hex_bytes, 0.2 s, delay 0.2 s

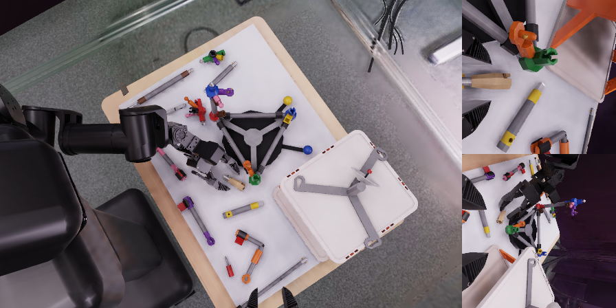R 80 831 -81, -3 46 89, 100 0 3, 51. L -1 1082 201, 61 69 -39, -54 0 -84, 45. Camera 1102, 0 97 25, 100 0 0

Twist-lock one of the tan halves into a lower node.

8008008008008008007638037FE804800800800FFF
